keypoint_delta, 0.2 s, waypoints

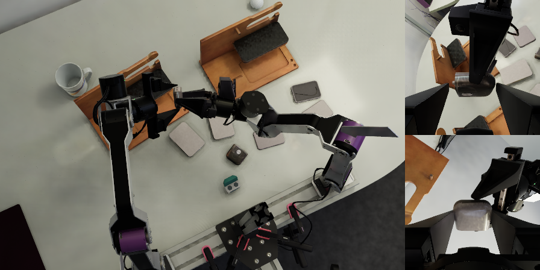R -59 1143 395, -98 -14 15, 4 -83 -56, 54. L -73 1131 393, 68 58 45, 6 57 -82, 62. Camera 1407, 0 97 25, 100 0 0

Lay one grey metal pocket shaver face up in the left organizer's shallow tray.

R500500500501466477498534524 L502501501496479532501524467
